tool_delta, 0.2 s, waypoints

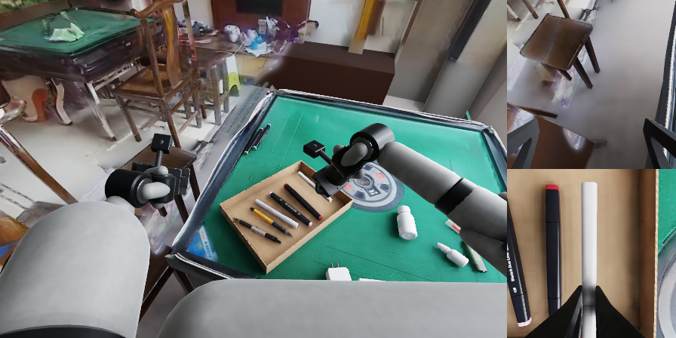R 181 546 451, -21 94 28, 81 1 58, 10. L -245 501 465, -13 66 74, 98 20 -1, 89. Base. Camera 605, -1 72 70, 100 1 0

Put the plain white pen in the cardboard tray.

R500498512500500500490 L500500500 B500500500
